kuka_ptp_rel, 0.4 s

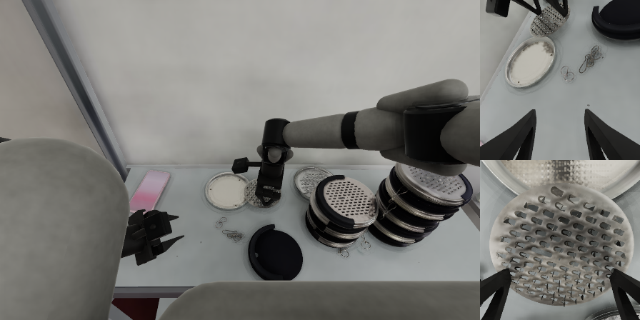R joints -63 7 -87 -63 31 51 -36, 504 -38 46, -1 0 -100, 98 -22 -1, 88. L joints -20 91 -68 -117 5 -27 4, 344 199 111, 53 -68 -50, -84 -35 -42, 43. Torso joints 709. Base. Camera 65 63 618, 71 -2 -71, -1 -100 2

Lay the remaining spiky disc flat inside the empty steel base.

R: PTP_REL {A1 -0.25, A2 -8.60, A3 -1.22, A4 8.53, A5 -8.44, A6 -7.27, A7 -8.09}
R: GRIP(83.6)
L: GRIP(43.8)
